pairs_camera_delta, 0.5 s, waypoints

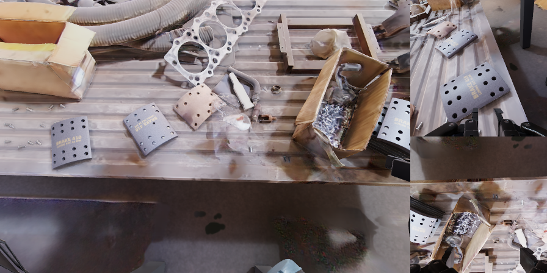R 384 48 400, 6 -13 99, -100 -5 5, 88. L -729 11 741, 73 19 66, -13 98 -13, 24. Camera 838, -2 -38 -93

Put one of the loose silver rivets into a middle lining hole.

L: position x=-60 y=+20 z=+115 rotation rx=-14.3 ry=+8.4 rz=-22.4 grip=+1
